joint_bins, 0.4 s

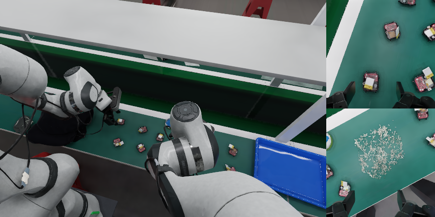R joints -7 -24 52 -156 18 141 57, 314 -58 159, 12 -8 -99, -47 -88 2, 76. L joints -104 -14 115 -150 -12 157 97, 439 326 69, 7 -29 -95, -96 -26 1, 73. Camera 13 -42 869, 56 15 -81, 26 -97 0

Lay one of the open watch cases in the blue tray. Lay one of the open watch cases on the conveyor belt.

85 184 174 146 70 143 195 216 128 128 128 128 131 128 125 209
